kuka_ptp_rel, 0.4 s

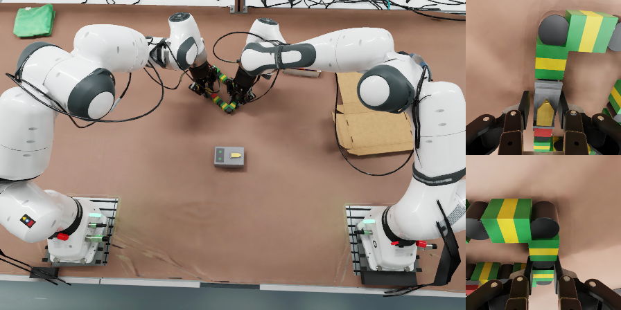R joints 17 58 30 -79 2 127 75, 476 -1 20, -37 30 -88, -65 -76 1, 25. L joints -35 45 2 -93 -23 134 -68, 529 107 20, -17 -19 -97, 76 -65 -1, 34. Camera -142 -15 1094, 35 1 -94, 2 -100 -1

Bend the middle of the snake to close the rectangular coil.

R: PTP_REL {A1 -0.05, A2 -0.05, A3 0.05, A4 -0.12, A5 -0.04, A6 0.07, A7 0.03}
R: GRIP(0.1)
L: PTP_REL {A1 -0.09, A2 0.00, A3 0.09, A4 0.02, A5 -0.09, A6 -0.03, A7 0.03}
L: GRIP(34.1)
